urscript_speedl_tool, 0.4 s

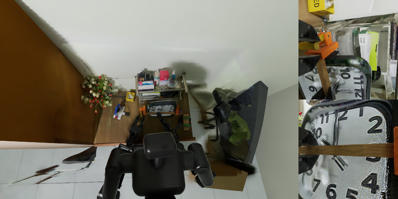R 79 1207 283, -50 1 87, 1 100 -1, 16. L -68 1191 253, 33 27 90, 94 0 -34, 28. Camera 1344, 0 94 33, 100 0 0

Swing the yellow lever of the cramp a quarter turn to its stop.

speedl(in_tool([0.002, 0.000, -0.001, 0.00, 0.00, 0.00]), a=5) # right
rq_move(255) # right
speedl(in_tool([0.000, -0.006, 0.000, 0.02, 0.00, 0.01]), a=5) # left
rq_move(188) # left
